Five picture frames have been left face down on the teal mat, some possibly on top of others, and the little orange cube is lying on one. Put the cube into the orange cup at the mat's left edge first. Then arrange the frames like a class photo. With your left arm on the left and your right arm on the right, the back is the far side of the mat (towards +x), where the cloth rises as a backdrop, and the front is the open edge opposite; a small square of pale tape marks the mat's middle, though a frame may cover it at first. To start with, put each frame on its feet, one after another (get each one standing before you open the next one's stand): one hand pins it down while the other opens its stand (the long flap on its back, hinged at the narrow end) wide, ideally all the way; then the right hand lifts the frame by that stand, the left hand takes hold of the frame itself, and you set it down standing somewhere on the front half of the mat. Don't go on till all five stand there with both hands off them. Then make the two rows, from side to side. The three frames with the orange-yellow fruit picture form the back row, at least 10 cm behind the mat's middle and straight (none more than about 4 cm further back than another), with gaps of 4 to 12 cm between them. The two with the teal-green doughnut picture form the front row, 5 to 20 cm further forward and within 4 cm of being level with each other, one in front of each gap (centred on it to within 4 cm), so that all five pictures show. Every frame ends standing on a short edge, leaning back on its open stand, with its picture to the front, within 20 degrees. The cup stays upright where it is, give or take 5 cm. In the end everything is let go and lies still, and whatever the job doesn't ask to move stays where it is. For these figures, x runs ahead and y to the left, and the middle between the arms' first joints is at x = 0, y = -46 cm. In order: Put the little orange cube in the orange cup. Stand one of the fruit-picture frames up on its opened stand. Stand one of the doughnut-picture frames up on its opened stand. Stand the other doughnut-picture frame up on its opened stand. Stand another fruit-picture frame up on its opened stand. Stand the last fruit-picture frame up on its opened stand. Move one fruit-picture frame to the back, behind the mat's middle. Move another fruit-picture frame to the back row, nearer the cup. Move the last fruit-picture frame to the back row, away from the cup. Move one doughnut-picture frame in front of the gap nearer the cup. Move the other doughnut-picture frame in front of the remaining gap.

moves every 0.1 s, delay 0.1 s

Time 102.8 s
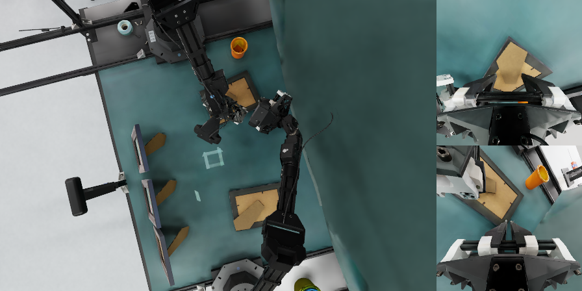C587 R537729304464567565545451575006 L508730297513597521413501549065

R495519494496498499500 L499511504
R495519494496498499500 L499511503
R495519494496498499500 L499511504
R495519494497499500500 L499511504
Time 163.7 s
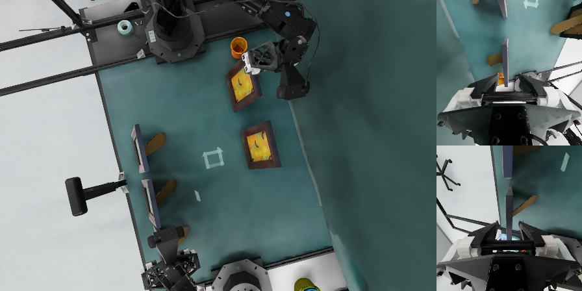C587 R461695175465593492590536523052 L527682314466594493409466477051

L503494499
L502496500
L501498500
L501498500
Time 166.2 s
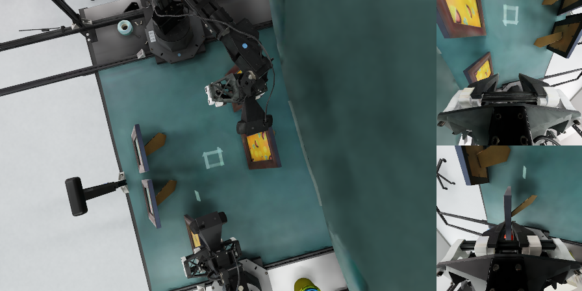C587 R492688186467594491591534525013 L502680291471595493408470476051

R573495530 L444503471
R574495531 L444503470500501502500
R574495531 L444503470
R575495531 L445503470500501502500
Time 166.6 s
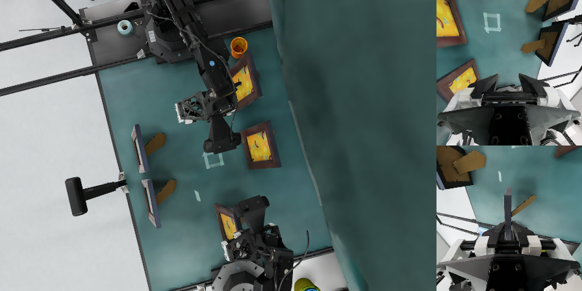C587 R518688197468594491591533525013 L484680280470595492408469476051

R572496529501501500490 L446502466500501502500
R569496528 L448502464500501502500
R553500521 L447503465500501503500
R539504515 L446503467500502503500
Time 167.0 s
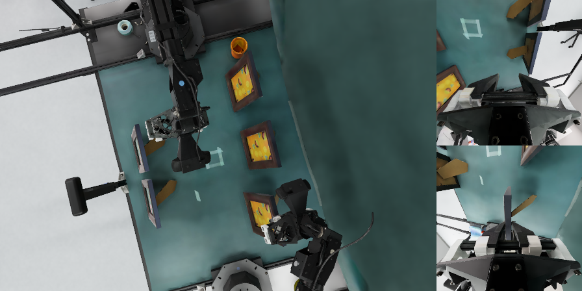C587 R542688206468594491591533524013 L466679269468594492409467475051

R523509509 L453502473
R514513506 L460502479500501502500
R507513503 L474502487
R504513501 L485503492
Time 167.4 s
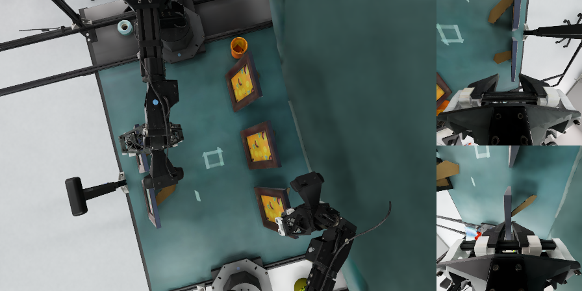C587 R550692210469595492591532524013 L450679261465593492410464476051

R502509498 L494504496
R501504498 L497503497
R501500498 L497503498
R500500497 L497503498
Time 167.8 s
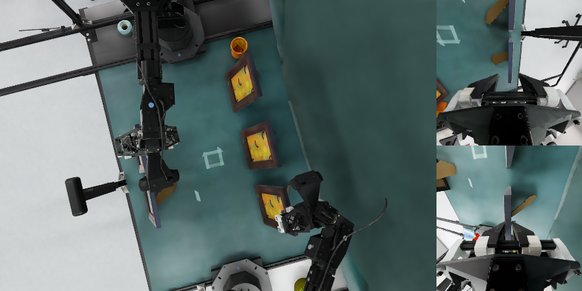C587 R550695211469595492592532525013 L448679259465593491410464476051

R501500497 L497503498
R501500497 L497503498
R501500497 L498503499
hold
hold
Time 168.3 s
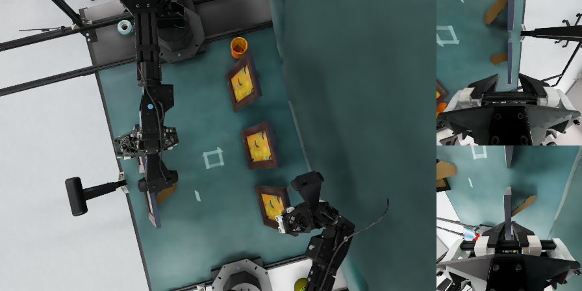C587 R550695210468595493591533524013 L448680259465593492410464476051

hold
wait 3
R500499500500500499540 L496508499
R500498500500500499540 L493516498
R502494501500500500532 L487531497500501500500
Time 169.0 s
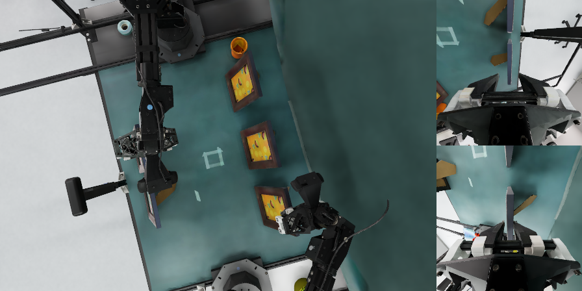C587 R550695210468594492591533524030 L447681258465593491410464477051

R504488502501500500512 L483542498
R509472505 L485540500
R516456508 L488533501
R516457507 L495519503
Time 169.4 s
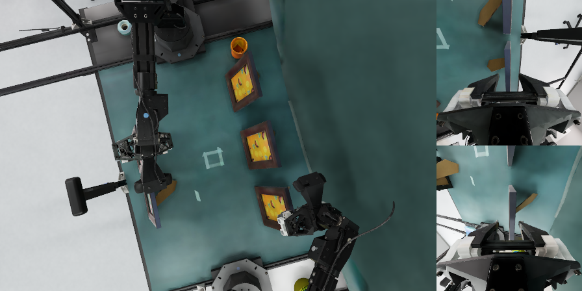C587 R551691209467594491591534524052 L442692256465593490410464477051

R514465506 L498511504
R508480505 L500506504
R505490504 L500505504
R504496504 L500504505
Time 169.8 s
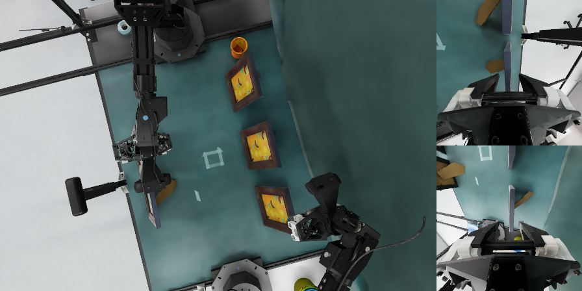C587 R554680210468594492591533525052 L441695256465593490410464477051

R503498504 L500504505
R504498504 L500502503
R503499504
R502499503
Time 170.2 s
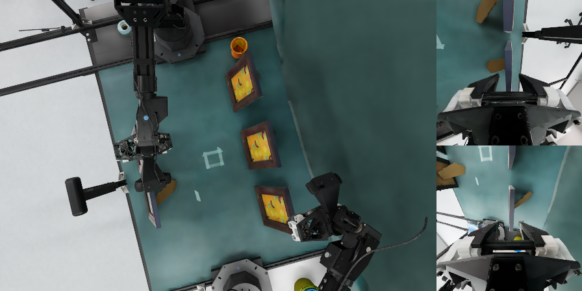C587 R555680211468594492591533525052 L441696257465593491410464477051

R502499502
R501500502
hold
hold
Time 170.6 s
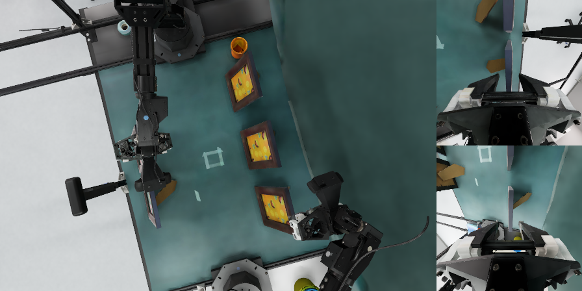C587 R555680211468595493591533525052 L441696257465593492410464477051

hold
L501500500500500500460
L501500500500500500460
L501500500500500500462
L500499500500500500481
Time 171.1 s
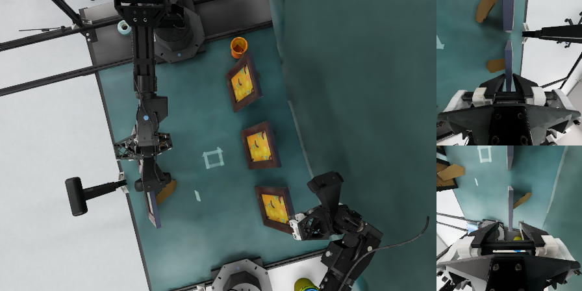C587 R555680211468595493591533525052 L441696257465593492410464477016

L500500500500500500488
L500500500500500500488
L500500500500500500488
R492499502 L500492500
R484499503500500499500 L500484500
R463499505 L514477504
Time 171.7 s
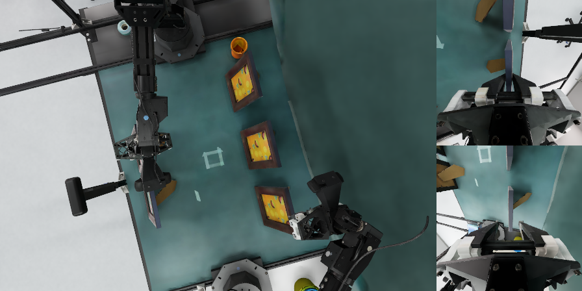C587 R555680212468595493592532524052 L441696258465593493409464477013

R444498505500499498500 L528470506
R428498501501498498500 L551473512497498500490
R421498497501497498500 L565479518496498500490
R420499490502497499500 L573487523497498500490
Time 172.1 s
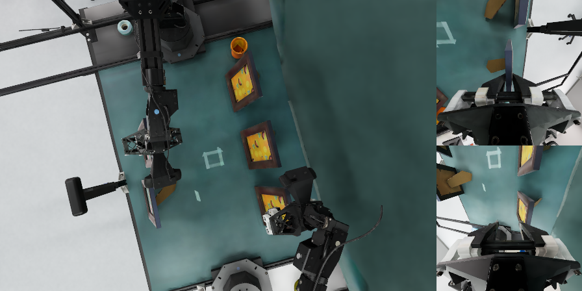C587 R536679214471595493593530523052 L452690262465593495409464478013

R420501485 L574492526
R422502482 L570494526
R422502482 L569494526
R422500487500499502500 L555498521
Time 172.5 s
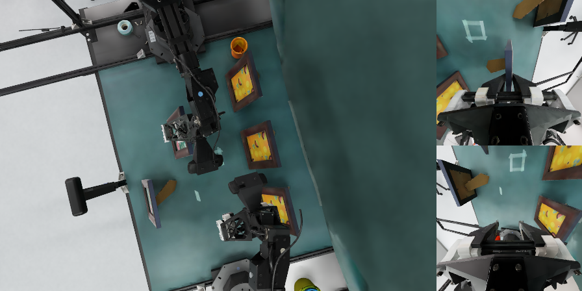C587 R509679210471596494593529524052 L478689271464593493410464478013

R422500493500499503500 L542502516
R425499507499499504500 L524508507
R426499521499498504500 L512515503
R431501527499499503500 L505519501
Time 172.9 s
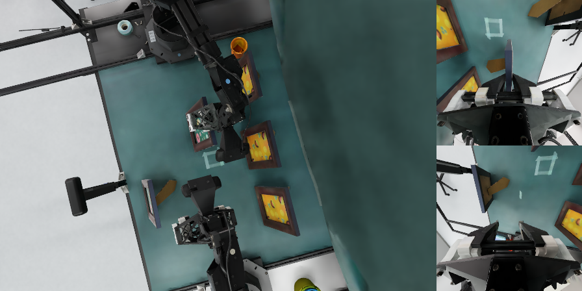C587 R482678210468594493592533523052 L491690276465593492410464477013

R435502527499499503500 L502520500
R451503519 L501515499
R466502512 L501509499
R482500506 L501504499
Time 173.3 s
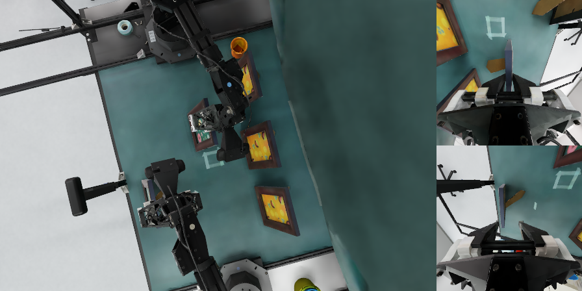C587 R462679217465593490590536523052 L492696277465593492409464478013

R492499502 L501502499
R496498500 L501502499
R497498500 L501502499
R497499499 L501502499
R497498500
R498499499
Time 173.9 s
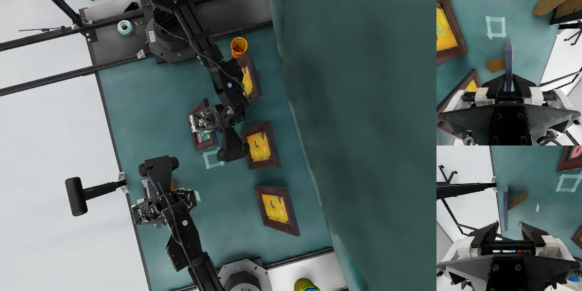C587 R459679219465593491590536523052 L492696277464593492410464477013

hold
hold
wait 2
R494506499500501500500 L501500500500499499540
R489513498500502500500 L501499500500499499540
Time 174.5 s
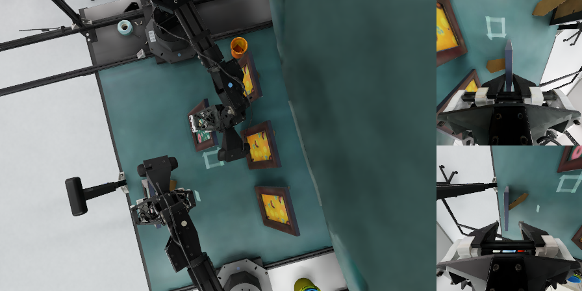C587 R458679219465593491590536524052 L492696277464593492410463477017

R484528496499502500500 L502494501500499500531
R481542493498502499500 L503490502500500500511
R485541494498502499500 L509473502
R489535494 L515456502
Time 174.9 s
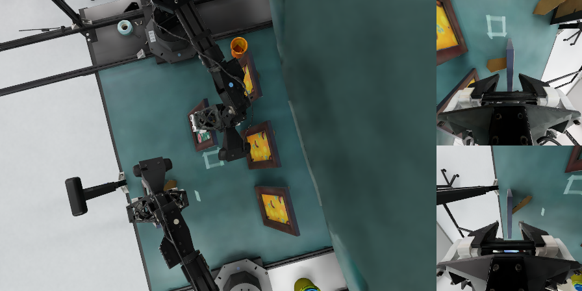C587 R452687218464593493590537522052 L493695277464593493410463477051

R496522496 L515456502
R500513497 L513462502
R502508497 L507474501
R502507497 L503483500
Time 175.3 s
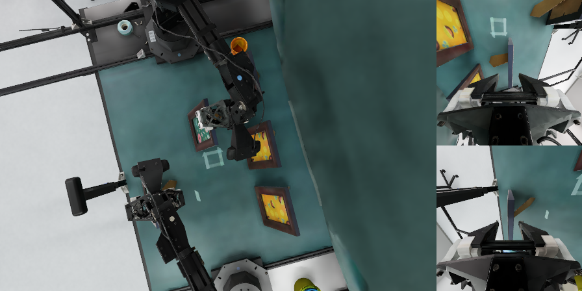C587 R450693218464593493591537521052 L497685278463593493410463477051

R502505498 L501488499
R502503499 L501490499
R501500500 L501491499
L501491499
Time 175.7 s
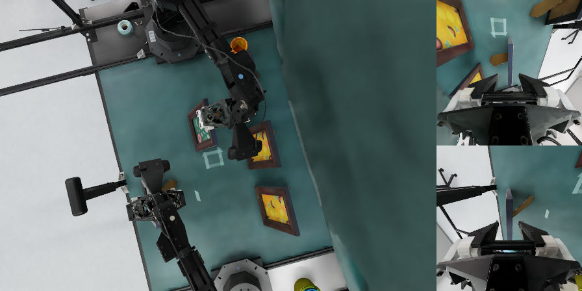C587 R450694217464593492591536521052 L498684278463593493410463477051

L500491499
L500494500
L500497500
hold
